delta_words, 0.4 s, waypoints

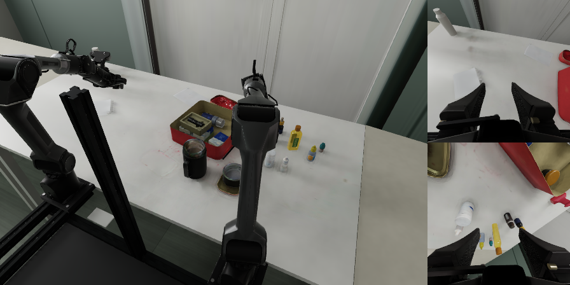R 197 593 735, 36 91 20, -11 -17 98, 81. L -395 530 933, 13 71 69, 98 0 -18, 54. Camera 703, 0 67 74, 100 0 0

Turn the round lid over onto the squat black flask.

R left 69 up 16 near 76 tipaway 5 cw 29 tipleft 17 open 19 L near 1 tipaway 0 open 1
